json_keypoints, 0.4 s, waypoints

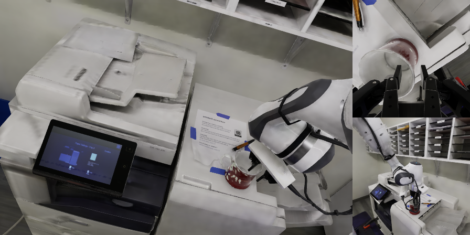R 430 -117 65, 10 9 -99, -74 -66 -14, 36. Camera -75 240 727, 71 -9 -70, 9 -97 21
{"arm": {"points": [417.1, -128.2, 184.2, 450.2, -98.8, 69.2, 409.1, -135.9, 61.4]}}

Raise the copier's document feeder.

{"arm": {"points": [429.9, -107.3, 228.1, 459.0, -68.5, 114.9, 414.0, -100.5, 106.1]}}
